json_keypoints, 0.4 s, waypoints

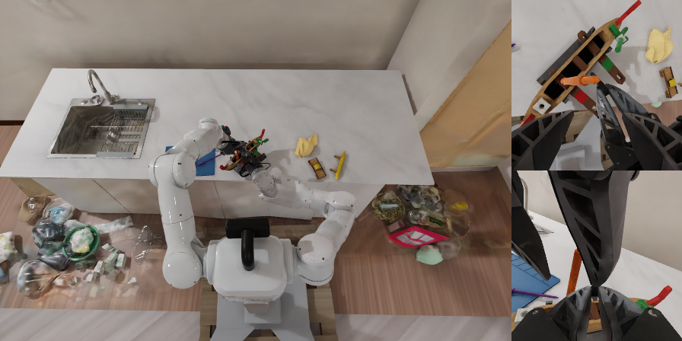R 563 32 192, 89 40 -22, 45 -86 23, 5. L 539 56 216, 19 -42 -89, -8 -91 41, 49. Camera -182 -29 1351, 48 1 -88, -2 -100 -2
{"right": {"points": [456.5, -15.6, 218.8, 557.7, 43.2, 189.3, 569.0, 21.3, 195.2]}, "left": {"points": [515.7, 105.9, 322.4, 535.7, 24.5, 229.8, 541.4, 87.5, 201.6]}}

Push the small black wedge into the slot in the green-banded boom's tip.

{"right": {"points": [513.7, -26.4, 237.6, 600.7, 35.4, 181.7, 612.0, 19.3, 185.2]}, "left": {"points": [529.8, 160.4, 317.5, 551.2, 72.3, 231.4, 582.0, 130.7, 207.9]}}
